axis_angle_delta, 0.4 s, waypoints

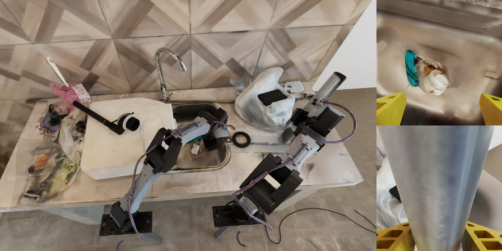R 316 -524 242, 81 -35 -48, -48 -86 -17, 42. L 365 -152 -1, 20 -7 -98, -96 -22 -18, 74. Camera -139 -37 908, 55 -1 -83, -7 -100 -3

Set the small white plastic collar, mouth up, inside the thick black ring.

right position: 0.0 0.0 0.0; rotation: -0.13 -0.24 0.96 0.1; gripper: 0.0
left position: 1.8 6.8 -3.3; rotation: 0.55 -0.14 -0.82 33.3; gripper: 7.8
